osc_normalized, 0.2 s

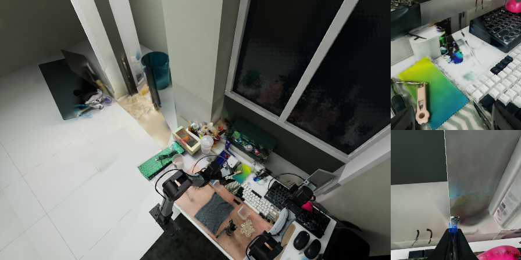R 683 -243 190, 89 -1 -45, -1 -100 0, 5. L 480 104 107, 75 -55 -38, -59 -81 0, 64. Camera -39 -81 1301, 41 42 -81, 71 -70 0

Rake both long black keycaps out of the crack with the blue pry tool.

[0.060, 0.017, -0.110, -0.003, -0.035, 0.007, 1.00, -0.001, 0.001, 0.001, 0.000, 0.002, -0.002, -0.29]
